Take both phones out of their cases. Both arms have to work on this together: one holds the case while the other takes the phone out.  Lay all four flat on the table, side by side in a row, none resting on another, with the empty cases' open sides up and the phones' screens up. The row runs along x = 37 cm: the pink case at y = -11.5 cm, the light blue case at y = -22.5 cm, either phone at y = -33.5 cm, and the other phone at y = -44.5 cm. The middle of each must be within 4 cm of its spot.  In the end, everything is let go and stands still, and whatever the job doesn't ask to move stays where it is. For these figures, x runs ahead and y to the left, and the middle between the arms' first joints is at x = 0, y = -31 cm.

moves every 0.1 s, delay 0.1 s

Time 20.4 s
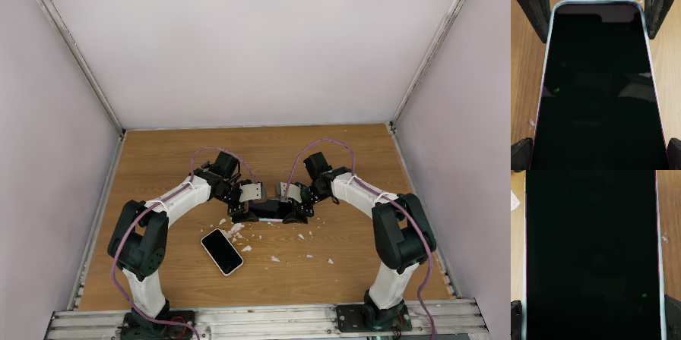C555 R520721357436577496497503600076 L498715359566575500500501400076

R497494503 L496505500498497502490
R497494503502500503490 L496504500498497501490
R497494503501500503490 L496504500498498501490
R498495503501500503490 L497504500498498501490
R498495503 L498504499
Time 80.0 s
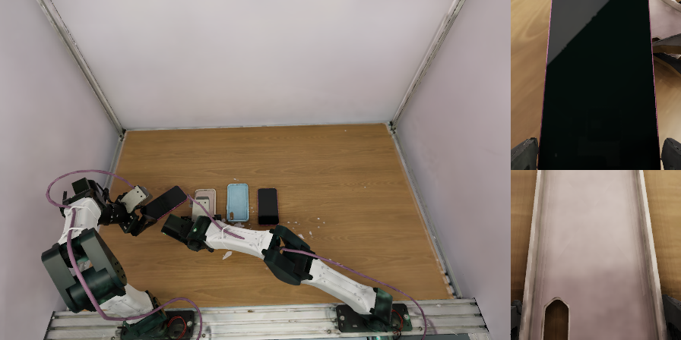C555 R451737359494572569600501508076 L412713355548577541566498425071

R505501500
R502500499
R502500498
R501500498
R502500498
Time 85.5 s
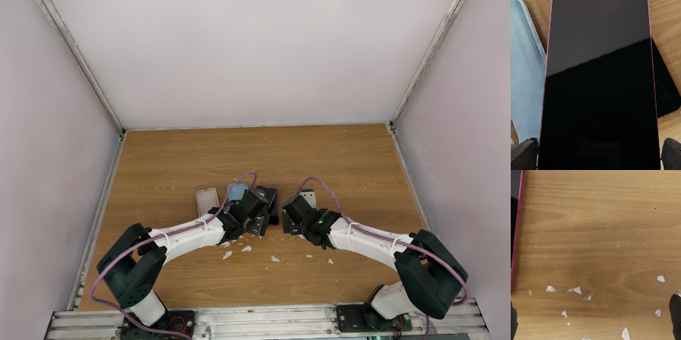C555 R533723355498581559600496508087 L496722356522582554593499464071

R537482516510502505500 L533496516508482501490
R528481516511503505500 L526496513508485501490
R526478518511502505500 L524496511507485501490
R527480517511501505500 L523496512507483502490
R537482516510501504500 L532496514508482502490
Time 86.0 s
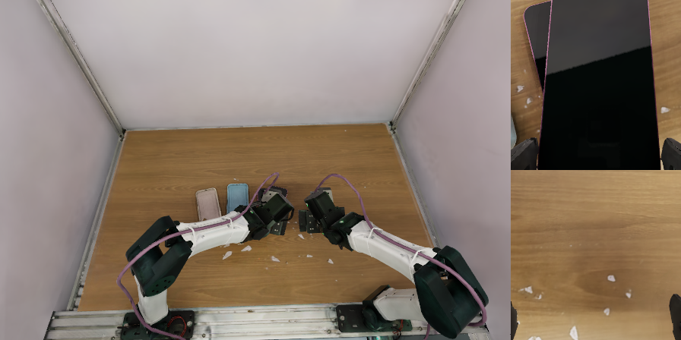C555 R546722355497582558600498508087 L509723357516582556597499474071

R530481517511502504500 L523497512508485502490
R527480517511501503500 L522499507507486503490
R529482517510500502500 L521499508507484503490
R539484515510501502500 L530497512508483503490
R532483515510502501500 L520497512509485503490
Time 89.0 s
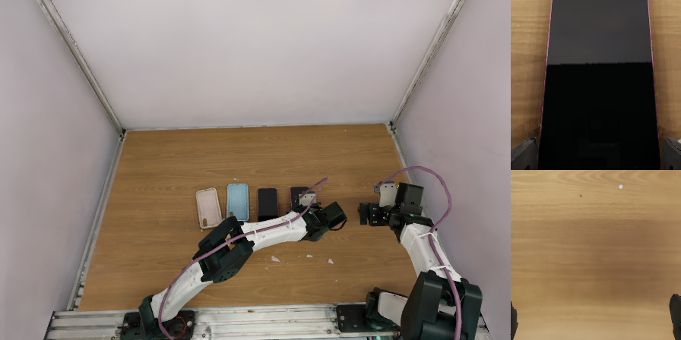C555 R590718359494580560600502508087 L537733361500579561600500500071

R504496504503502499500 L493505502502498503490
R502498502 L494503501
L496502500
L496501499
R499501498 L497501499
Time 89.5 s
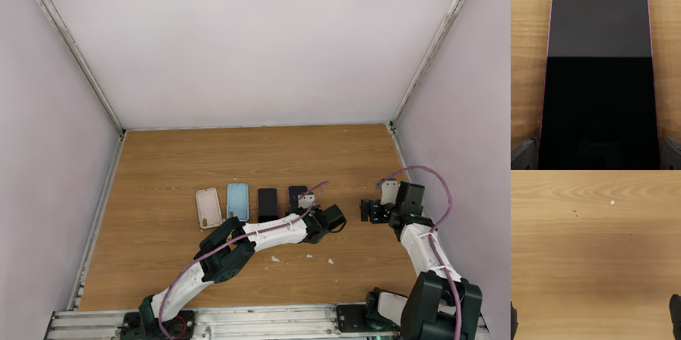C555 R591717362496577563600500506087 L536735362498577564600501502071

R499501498 L497501499
R499501498 L497501498
R499501498 L497501498
R499501498 L498501498
R499501498 L498501498
R499501498
R499501498
R499501498
R499502498
R499502498
R499503498
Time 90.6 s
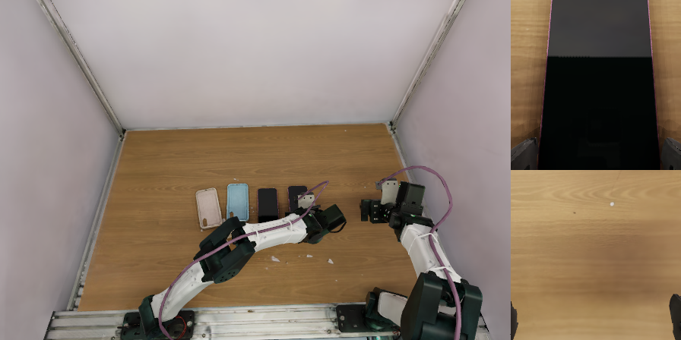C555 R591716362496577564600500506087 L536735362497577564600501502071

R499502498
R499502498
R500502499
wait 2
L499501499500500501518
L499501499500500501518
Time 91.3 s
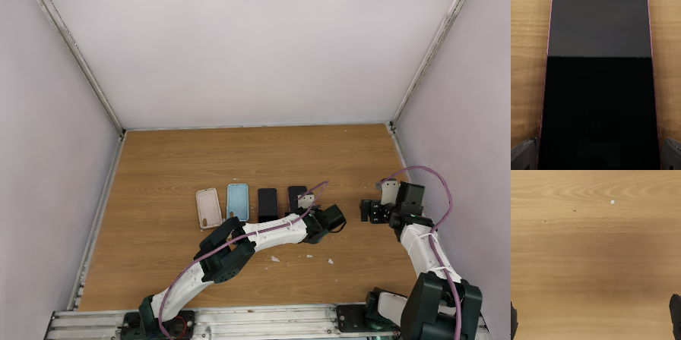C555 R591716361496577563600501506087 L536735362497577564600501503071

L500501500500501501517
L506498503501500497500
L507498503501500496500
L507498503501501496500
L507498502501501497500
L507496502501501496500
L507493502502500496500
L507486503503500495500
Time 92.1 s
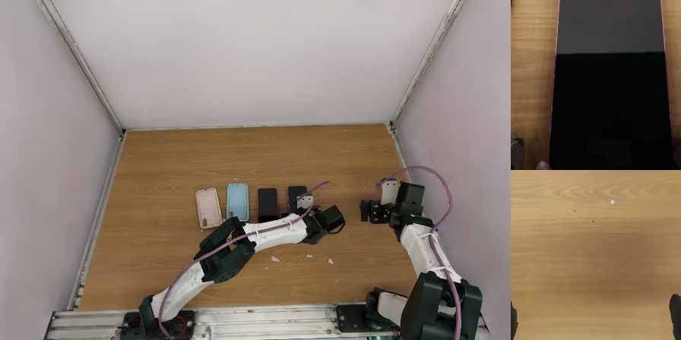C555 R591716361496577563600501506087 L534735361495578562600505502087

L507479504503500494500
L507470504504500493500
L508461503505500491500
L508449497505500491500
L507437493504500492500
L505426485503500495500
L504421480502499497500
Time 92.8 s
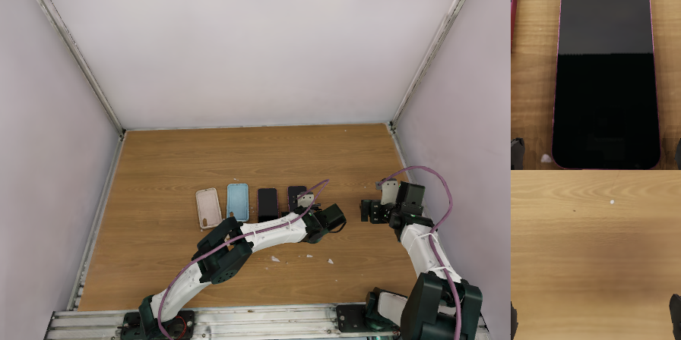C555 R591716361496577563600501506087 L535731360496578562600504501087

L502426482502498498500
L497436484501498499500
L492453491502497499500
L490465496502497499500
L493472499503497497500
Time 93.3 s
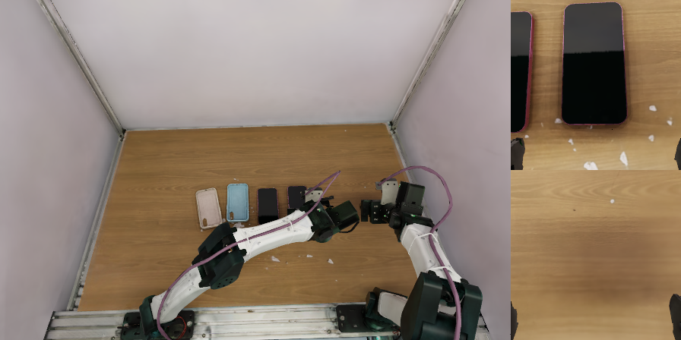C555 R591717361496577563600501506087 L537716354495579561600506499087

L497472501504497496500
L500471502504497494500
L501471503505498494500
L502471503505498494500
L502475503505499494500
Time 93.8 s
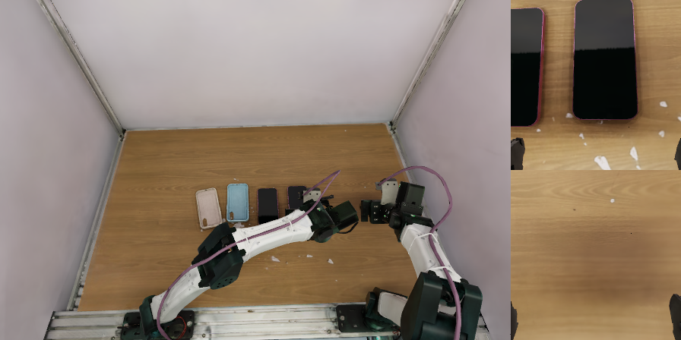C555 R591717361496577563600501506087 L535714353494579560600507501087

L502483502504499496500
L501494501
L501504501
L502508501
L502508501
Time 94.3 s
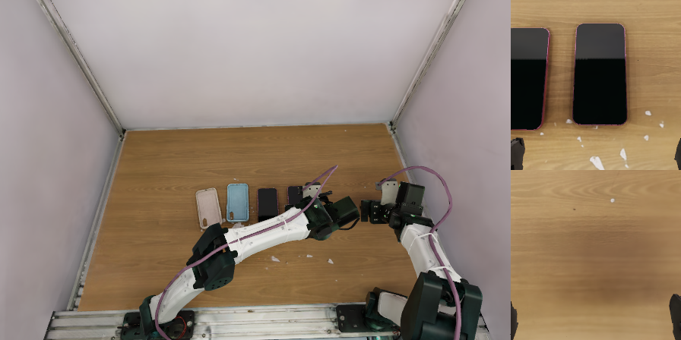C555 R591717361496577563600501506087 L535707354497577564600502502087

L501508501
L501508501
L501508500
L500509500
L499509500
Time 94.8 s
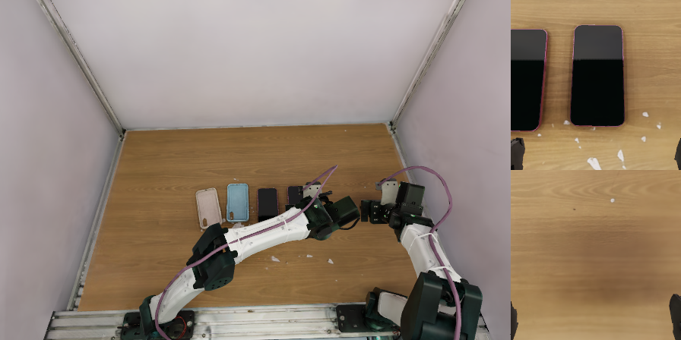C555 R591717361496577563600501506087 L536706354498577564600501502087

L499508500
L499508500
L499506499
L499504499
hold
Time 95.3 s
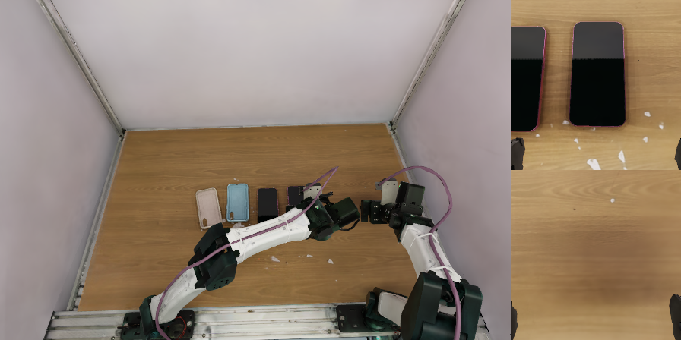C555 R591717361496577563600501506087 L536708354497577564600502502087

hold
hold
hold
hold
hold
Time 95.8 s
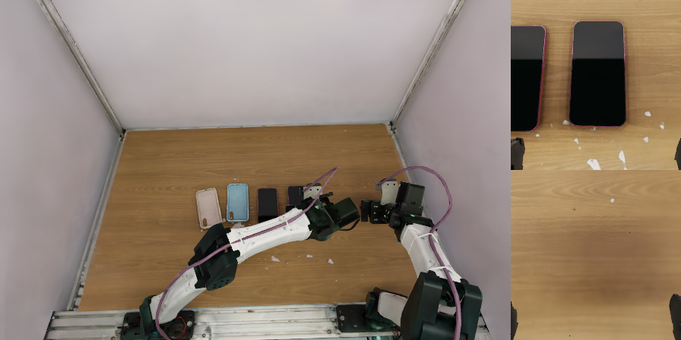C555 R591717361496577563600501506087 L536709354497577564600503502087

hold
hold
hold
hold
hold
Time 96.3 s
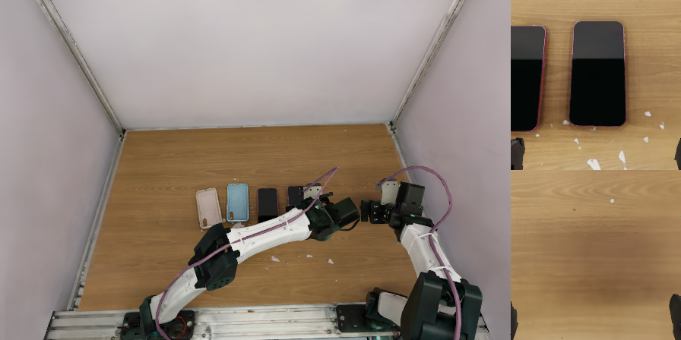C555 R591717361496577563600501506087 L536709354497577564600503502087

hold
hold
hold
hold
hold
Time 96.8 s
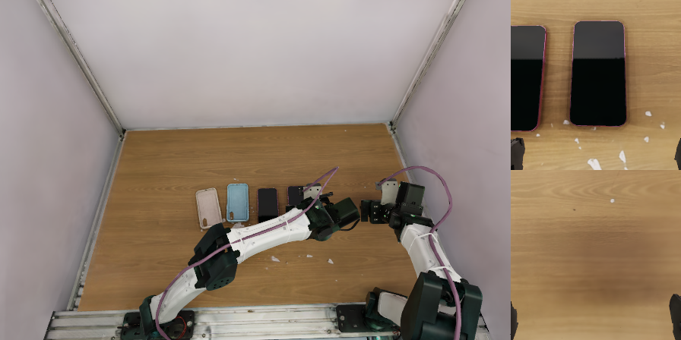C555 R591717361496577563600501506087 L536709354497577564600503502087

done
